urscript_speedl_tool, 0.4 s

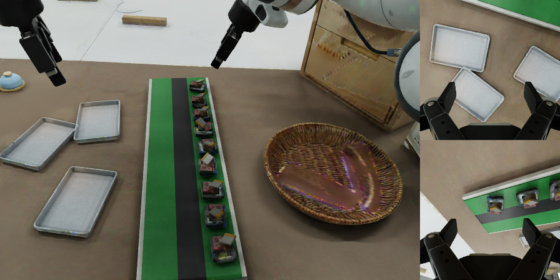R 35 390 772, -42 89 15, -26 4 -97, 88. L -277 320 551, 22 97 10, 39 1 -92, 87. Camera 516, 2 66 75, 100 -3 0

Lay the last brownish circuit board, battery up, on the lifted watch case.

speedl(in_tool([0.062, 0.029, -0.108, 0.00, -0.01, -0.01]), a=5) # right
rq_move(0) # right
speedl(in_tool([0.000, 0.000, 0.000, 0.00, 0.00, 0.00]), a=5) # left
rq_move(1) # left
